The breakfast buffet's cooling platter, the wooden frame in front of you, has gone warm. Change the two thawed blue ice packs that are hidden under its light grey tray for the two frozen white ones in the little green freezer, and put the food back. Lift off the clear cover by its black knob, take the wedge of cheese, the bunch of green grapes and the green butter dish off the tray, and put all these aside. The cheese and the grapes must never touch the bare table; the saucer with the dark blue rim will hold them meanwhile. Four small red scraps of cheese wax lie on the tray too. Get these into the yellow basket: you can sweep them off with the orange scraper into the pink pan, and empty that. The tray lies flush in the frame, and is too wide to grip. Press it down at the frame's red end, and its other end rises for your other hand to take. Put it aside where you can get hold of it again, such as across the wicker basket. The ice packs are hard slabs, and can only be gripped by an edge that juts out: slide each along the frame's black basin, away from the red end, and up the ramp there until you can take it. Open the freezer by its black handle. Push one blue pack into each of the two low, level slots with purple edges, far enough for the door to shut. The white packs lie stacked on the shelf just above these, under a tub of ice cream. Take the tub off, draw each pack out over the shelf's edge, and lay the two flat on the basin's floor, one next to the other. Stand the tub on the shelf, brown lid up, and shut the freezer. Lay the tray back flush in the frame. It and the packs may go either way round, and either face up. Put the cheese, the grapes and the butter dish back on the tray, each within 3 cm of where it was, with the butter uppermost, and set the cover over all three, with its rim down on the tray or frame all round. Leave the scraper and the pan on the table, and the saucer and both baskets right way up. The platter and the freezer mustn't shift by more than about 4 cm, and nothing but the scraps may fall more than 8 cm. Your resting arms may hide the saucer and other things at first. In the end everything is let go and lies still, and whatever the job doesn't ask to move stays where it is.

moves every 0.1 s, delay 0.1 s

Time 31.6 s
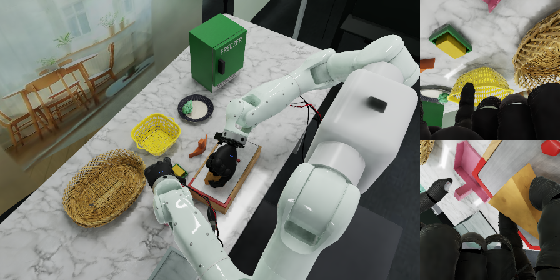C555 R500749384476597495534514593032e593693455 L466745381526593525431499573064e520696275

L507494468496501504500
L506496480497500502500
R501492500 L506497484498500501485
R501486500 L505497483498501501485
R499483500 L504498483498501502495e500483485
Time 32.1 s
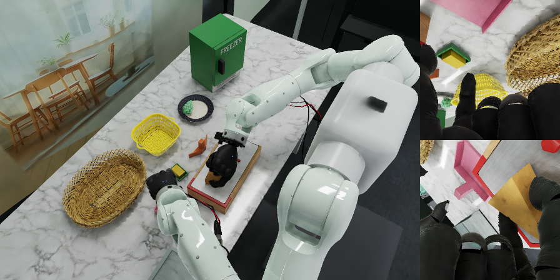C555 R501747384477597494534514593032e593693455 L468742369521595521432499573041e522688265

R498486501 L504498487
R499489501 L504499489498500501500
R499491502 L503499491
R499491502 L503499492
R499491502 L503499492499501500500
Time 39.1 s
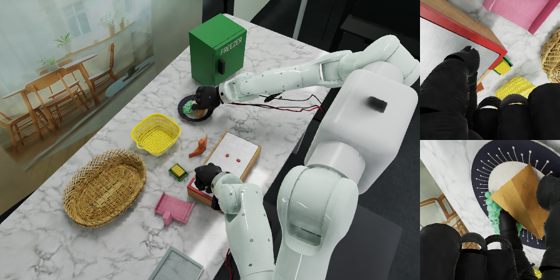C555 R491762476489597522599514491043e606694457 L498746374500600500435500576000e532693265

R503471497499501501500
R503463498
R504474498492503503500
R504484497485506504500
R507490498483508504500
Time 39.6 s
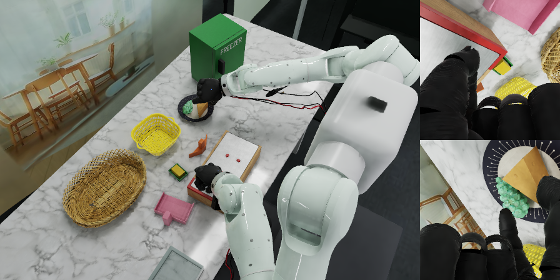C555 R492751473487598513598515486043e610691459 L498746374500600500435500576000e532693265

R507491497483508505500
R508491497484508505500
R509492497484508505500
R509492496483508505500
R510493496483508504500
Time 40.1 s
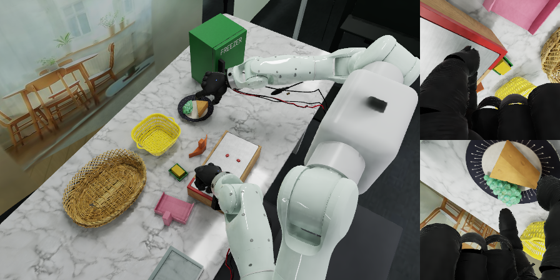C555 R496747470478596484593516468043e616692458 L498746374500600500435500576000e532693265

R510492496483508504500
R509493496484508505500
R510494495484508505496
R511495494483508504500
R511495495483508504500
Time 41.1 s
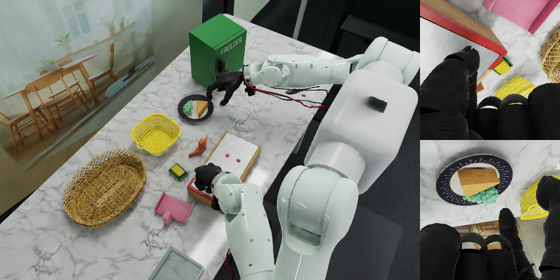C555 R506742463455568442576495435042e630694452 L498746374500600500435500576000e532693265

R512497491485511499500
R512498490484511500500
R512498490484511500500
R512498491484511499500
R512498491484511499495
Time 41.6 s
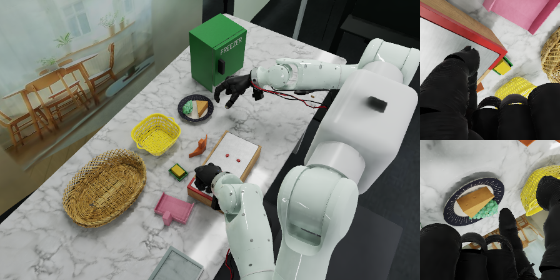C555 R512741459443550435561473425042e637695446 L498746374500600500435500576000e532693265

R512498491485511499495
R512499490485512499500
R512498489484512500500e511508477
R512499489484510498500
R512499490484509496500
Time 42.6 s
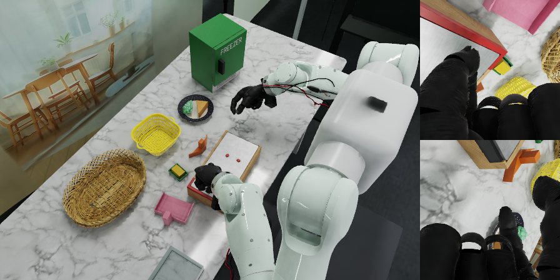C555 R524741448425525438526425439037e643700433 L498746374500600500435500576000e532693265

R509498489484506492500
R508498491486506493500 L500511502
R506498492488505494500 L500519503
R505497494490504495500 L500521502
R502497497495502498500 L500511501
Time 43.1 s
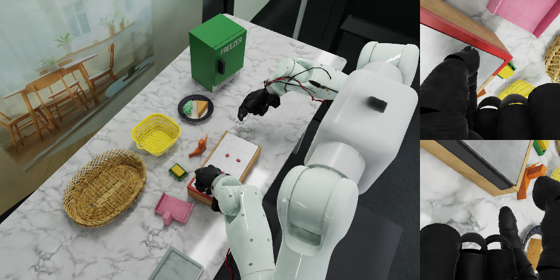C555 R528741442422519440508409460037e643701431 L498751375500600500435500576000e532694266

R505500497495501496500 L500505501
R506500492490503495500 L500503502
R508503496493503493500 L500504501
R505502497496501496500e503484520 L501504500
R504501498497501497500 L501504500
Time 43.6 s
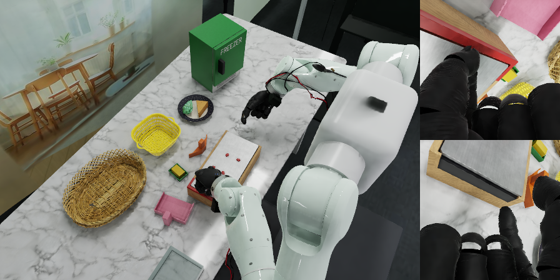C555 R531741439420516442500404473037e645693441 L498753375500600501435499576000e533695267

R505501496494502496500 L501505499
R504500495493502496500e501489513 L501506499
R505501496494502496500e500487514 L501507499
R504501497496502496500 L501507498
R502501499 L502507498
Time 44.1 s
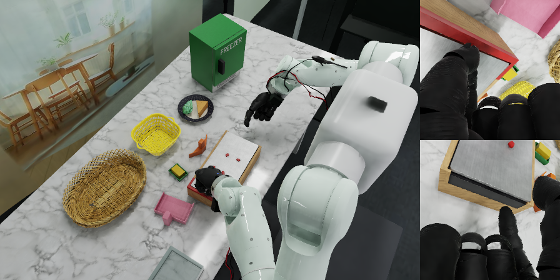C555 R533741437419516443492402484037e646689447 L498753376499600502435498576000e533695267

Re500496504 L502506497
Re500496505 L502506497
L502506497
L502506497
L502506497
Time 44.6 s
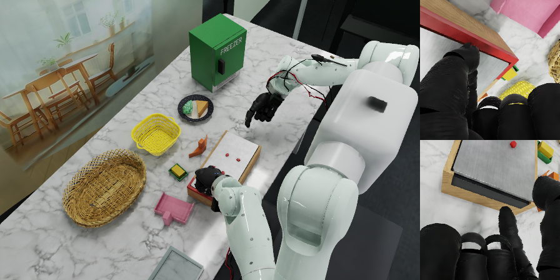C555 R533742437419516444491402485037e646688448 L498753376499600502435498576000e533695267

L502506497
L502506497
L502495497498500499514
L501485497498500499509
L498482501504504500516
L492483504509507502511
L490492501510509502518
L490496502511511501515
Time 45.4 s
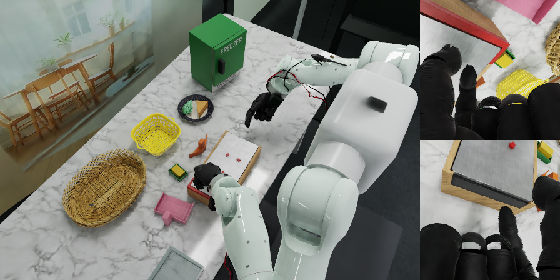C555 R533741437419516444491402484037e645688448 L497746377499600509440492579018e531692264

L488498501511511501519
L487498501512510502514
L488499501512510502520
L489501500512511501515
L491505500508507501510
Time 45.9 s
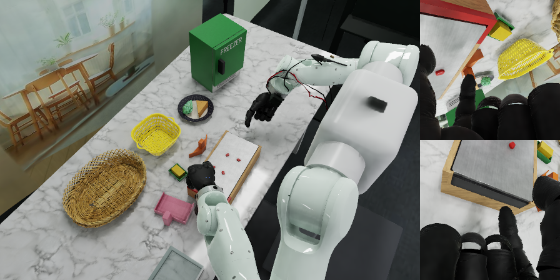C555 R533741437419516444491402484037e645688448 L493744380501595532458471586049e527686261

L493509500503502501505
L498508502
L499506502
L499505501
L500505501
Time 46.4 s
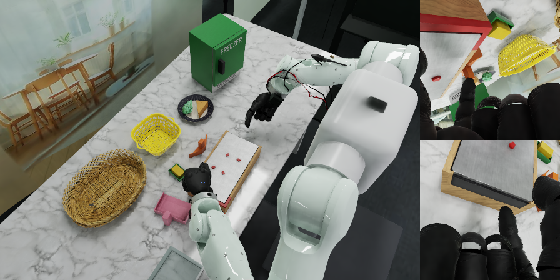C555 R533741437419516444491402484037e645688448 L490748380502593537461467586056e526687262

L501505501
L501504501
L501504500
L502504499
L502504499
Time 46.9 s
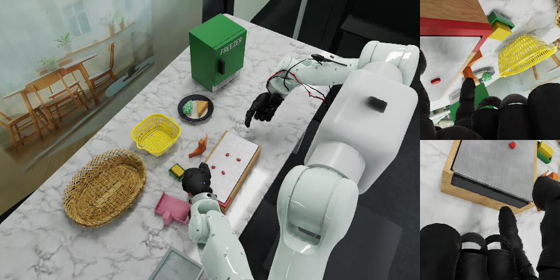C555 R533741437419516444491402484037e645688448 L490749380501593538461466586057e527688263

L502504499
L502504499
L502504499
L502504499
L502504499
L503502498
L503501497
L503500496
L502499496
L501500497
L501501498
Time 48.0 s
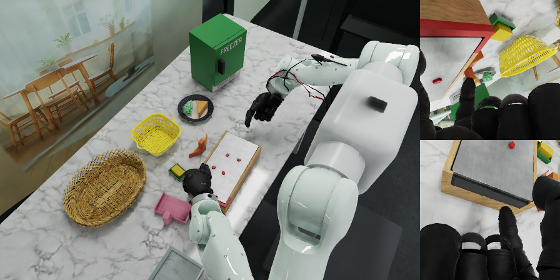C555 R533741437419516444491402484037e645688448 L490749379502593537461466586057e527687262

L500502499
L500503498
L501504498
L501503498
L501502499
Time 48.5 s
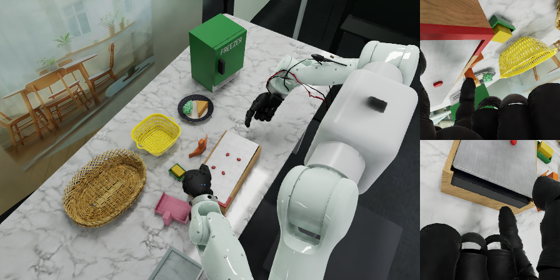C555 R533741437419516444491402484036e645688448 L490749379502593537461466586057e527687262

L501502499
L501502499
L501501499
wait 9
L500501500
L500502500
L500503500
L500503500
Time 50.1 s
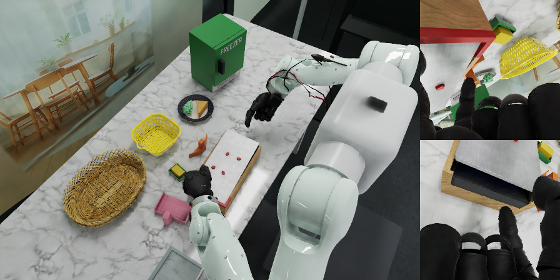C555 R533741437419516444491402484036e645688448 L490750379502593537461466586057e527687262

L500503500
L500503500
L500503500
L500502500
L500502499
L499502499
L500502499
L500502499
L500502499
L500502499
L500502499
L500502500
L500502501
L500502501
L500502501
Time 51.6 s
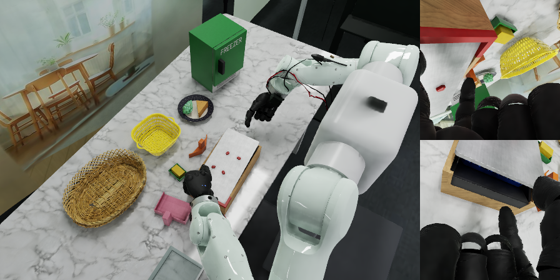C555 R533741437419516444491402484036e645688448 L491750379502593537461466586057e527688262

hold
hold
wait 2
R495502492
R489503485502499499500
R485503479502498499500e485508504
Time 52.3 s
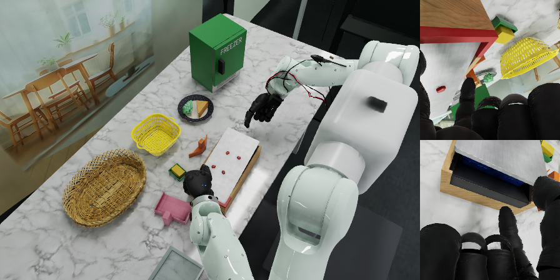C555 R532742435419518444490402483036e644689447 L491750379502593537461466586057e527688262

R484502479502498499500e484507505
R488503482
R490501484
R491501486e491501505
R492501486e491497510
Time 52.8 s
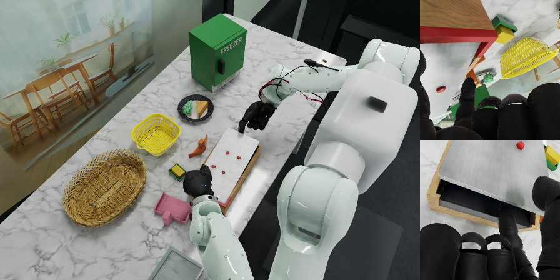C555 R526744427420520443489402481036e638693448 L491750379502593537461466586057e527688262

R494502489
R494502488
R495500491500500500466e494499504
R498500495500500500466e497496507
hold
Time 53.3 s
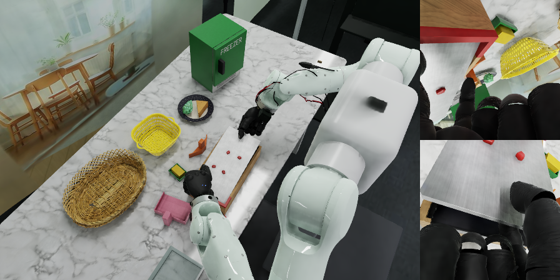C555 R523745422420520444489402481005e635693450 L491750379502593537461466586057e527688262

hold
hold
hold
L499490501
L498480503
R501496502497500502500e501485514 L492472494502503501500
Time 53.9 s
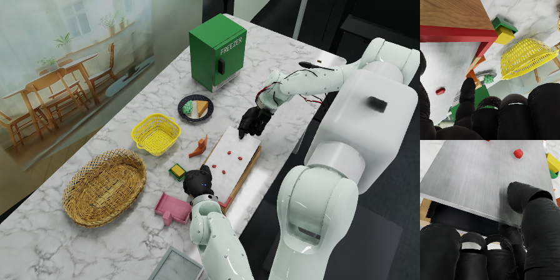C555 R523745422420520443489402481003e635692451 L491749379502593536461467586057e526686262

R502492504494500504500e504477520 L487472482502505501500
R503494506495500503500 L486479480500504501500
R503495505494500503500 L486487478500505501500
R502493504493500503500 L485492475500506500500
R502494506495501503500e503485510 L482497473499505500500
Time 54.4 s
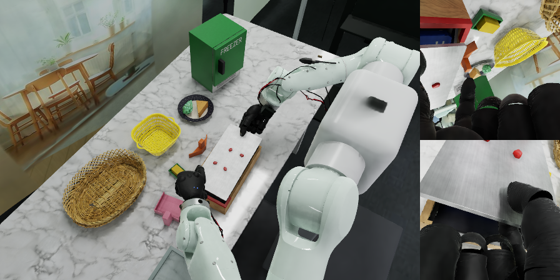C555 R524741423420510441495401491003e637685456 L485739371505592538468466588057e521675256

R500496504497501502500e500487509 L488498484
R502498503497500501500 L490498487500502501500
R500496502496500502500 L492496488501503500500
R500497503497500502500 L490497487
R500497503 L492498490500502500500
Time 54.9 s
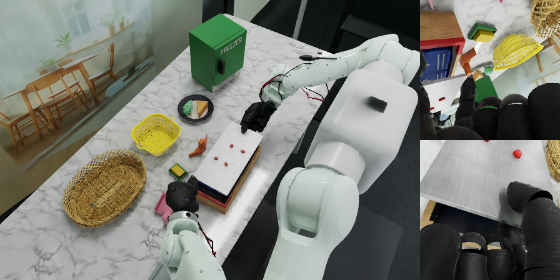C555 R525739424419503441499400498003e638680459 L480738362507593537473466590057e517667254

R500498503498501501500 L494498492
R500497503 L494497494501502501500
R500498502498501501500e500493504 L495497494
R500498502e499493505 L495498494
R500499502499500501500 L495498495500501500500
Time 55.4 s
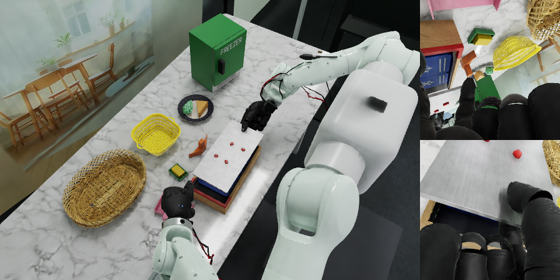C555 R525738425419499441500400500003e638679460 L478738358508593537476466591057e516664254

R499498501 L496497496
L497497499
L498497501
L499498502
L499498502
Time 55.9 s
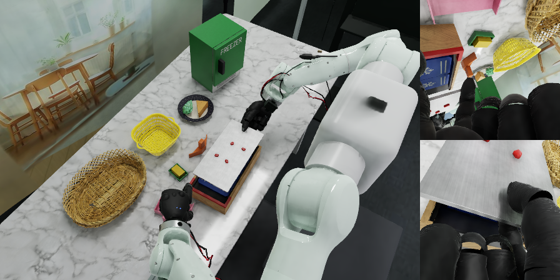C555 R525738425419498441501400501003e638678461 L477738356509593536477467591057e515663254

L499497502
L499497501
L499497501
L499497502
L499497502
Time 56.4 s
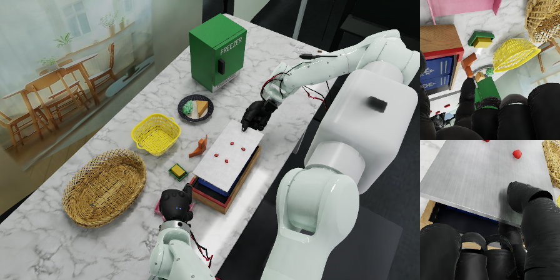C555 R525738425419498441501400501003e638678461 L477738356509593536477467592057e515663254

L499497502
L499497502
L499497502
L499497502
L499498502
L500498502
L500499501
hold
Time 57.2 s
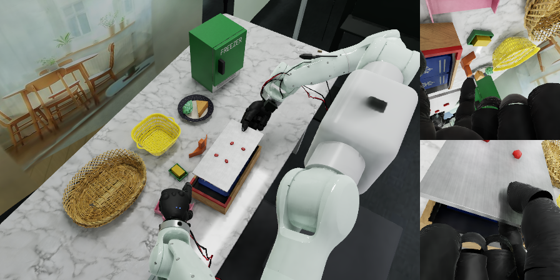C555 R525738425419498442501400501003e638678461 L477737356509593537477466591057e515663254

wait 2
R494499514500505499500
R489499528501510498500
R490499526502508499500
R489499525502508499500
R487499529502511498500
R489498524502509499500
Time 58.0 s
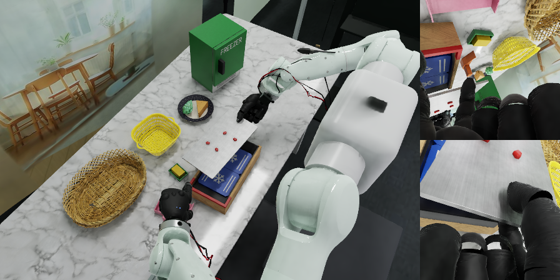C555 R520737437411502454498400499003e637678461 L477737356509593537477466591057e515663254

R489498524501509499500
R487499529501511498500
R489499525502508499500
R489498525502508499500
R487498530502511498500
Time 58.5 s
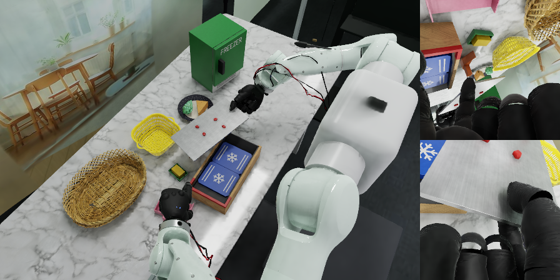C555 R515737450405506470495400497003e635681461 L477737356509593537477466591057e515663254

R488498524501509499500
R488498524501509499500 L507503511500502500500
R487499530502511498500 L514506522
R489497524502508499500 L513504521501502500500
R490493516502506497500 L514503523501503500500
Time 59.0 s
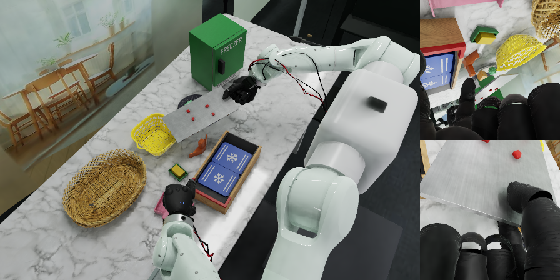C555 R509737464401510487491401496003e630684460 L480739361509593536479467592057e517668255

R490491514503506494500 L516506527501503500500
R491491508503503497500 L513503521
R493490501503500496500 L513503521501502500500
R496491498503499493500 L514506524500503500500
R494489497503499496500 L513504521
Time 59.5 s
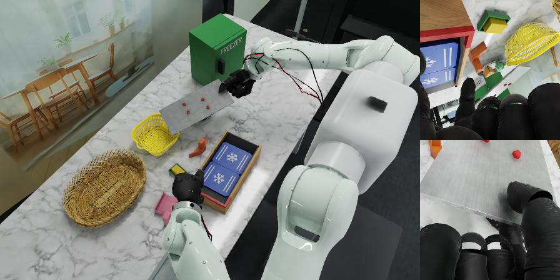C555 R506733469402520495481402492003e625686461 L486741372510593536482466592057e518678259

R495491497503499497500 L509503516
R497493496502499496500 L509504514500501500500
R496493496502499496500 L510503515
R497494497502500497500 L508503512500502500500
R497495497501500498500 L507503509
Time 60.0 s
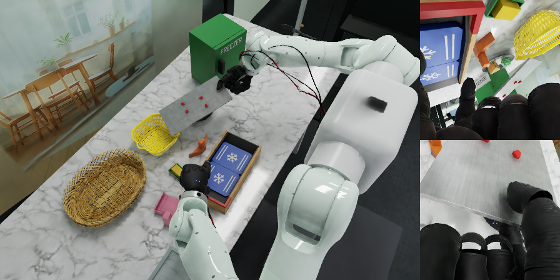C555 R505729469404527496474404487003e620686462 L491743380512592536484465593057e520685264

R498497497e496493506 L504502506
R498496497501499497500e494491508 L502502502
R499495499503499495500
R497492499503499496500
R496493497502499496500
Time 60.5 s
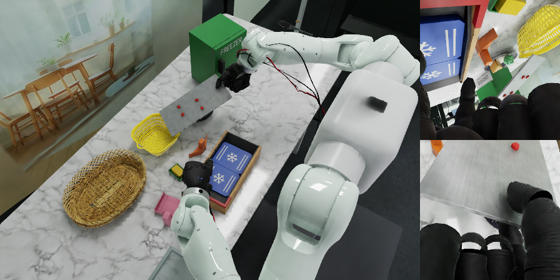C555 R504727468405532496469406485003e616683465 L492743382512592536485465593057e520687265

R497495497502499497500e492489508
R498498498e496489507
hold
hold
hold
